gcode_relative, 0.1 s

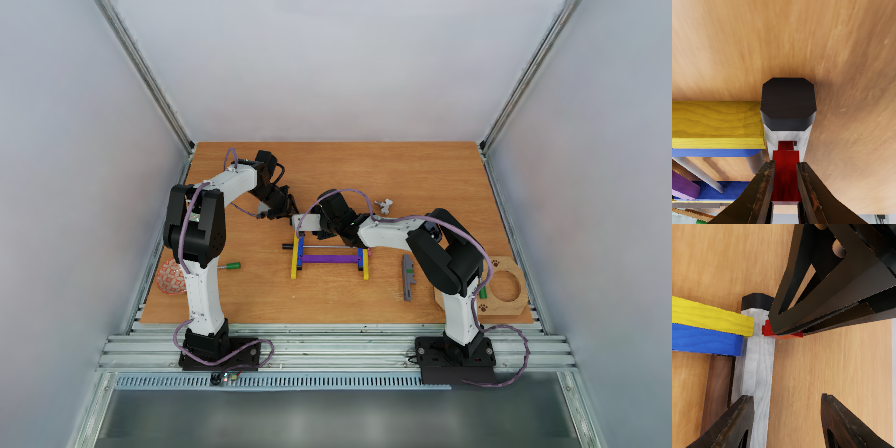R 380 77 74, 55 55 -63, 72 7 69, 36. L 401 133 52, -1 -51 -86, 100 -2 0, 13. Camera -107 4 858, 51 0 -86, 0 -100 0

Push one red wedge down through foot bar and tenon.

T1 G91 G1 X0.0 Y0.0 Z0.0 A0.0 B0.0 C0.0 S35.7
T2 G91 G1 X0.1 Y-0.3 Z-2.2 A0.0 B0.0 C0.0 S0.0
